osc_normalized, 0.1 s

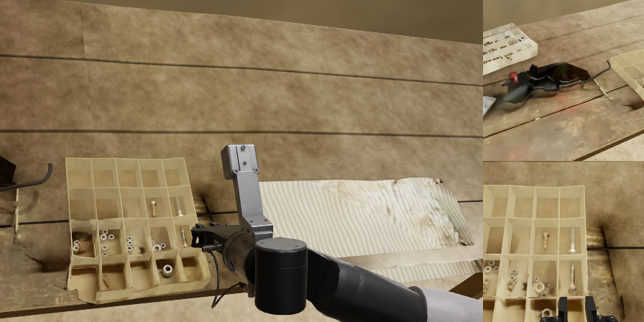R 533 -86 135, 64 0 -77, 0 -100 0, 16. L 365 438 226, 77 -29 -57, -36 -93 -1, 70. Camera 153 200 849, 54 -39 -75, -23 -92 32

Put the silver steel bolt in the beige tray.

[0.011, -0.003, 0.005, -0.003, -0.001, -0.001, 0.56, 0.000, 0.000, 0.000, 0.000, 0.000, 0.000, -1.00]
